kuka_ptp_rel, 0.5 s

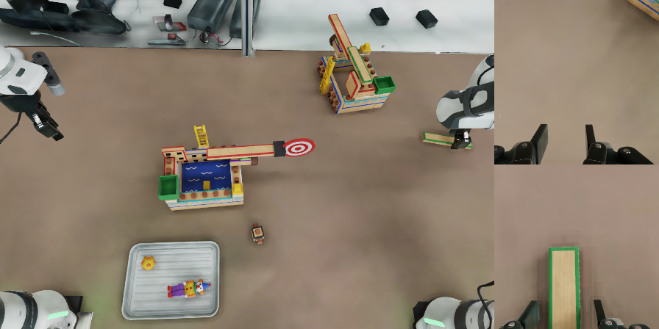R joints 11 35 -24 -118 -1 151 93, 568 -703 23, -5 -25 -97, -98 18 0, 57. L joints -16 -14 11 -141 1 125 49, 438 498 242, -5 -4 -100, -80 -60 6, 40. Camera 11 -1 904, 45 0 -89, 2 -100 1

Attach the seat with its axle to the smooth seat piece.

R: PTP_REL {A1 0.13, A2 0.01, A3 -0.07, A4 -0.05, A5 0.07, A6 0.02, A7 0.01}
R: GRIP(57.9)
L: PTP_REL {A1 -0.02, A2 -0.14, A3 0.00, A4 -0.10, A5 -0.06, A6 0.04, A7 0.05}
L: GRIP(39.7)
